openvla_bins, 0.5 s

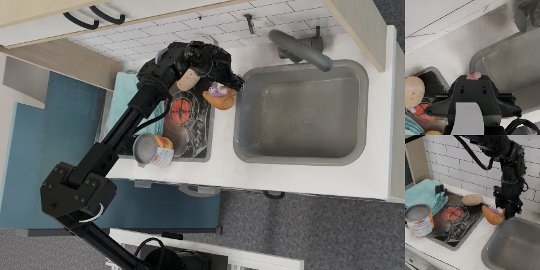R 54 -100 821, 56 18 81, 71 41 -58, 17. Camera 770, -56 -17 -81

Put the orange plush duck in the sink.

175 146 101 128 129 135 47
